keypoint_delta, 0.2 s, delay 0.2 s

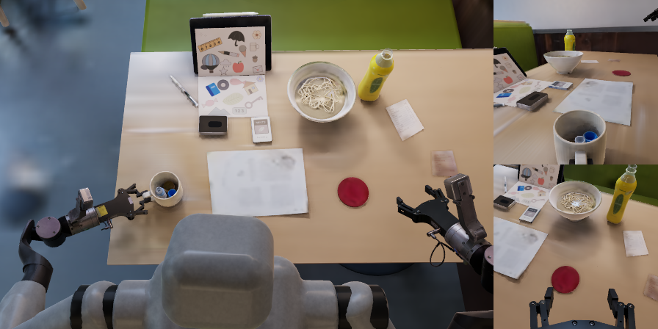R 404 1002 310, -31 58 75, 93 0 38, 71. L -275 1204 370, 87 23 44, 46 -1 -89, 15. Camera 1262, 1 93 36, 100 -1 0

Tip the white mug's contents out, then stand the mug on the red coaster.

L500477500493500515507500487
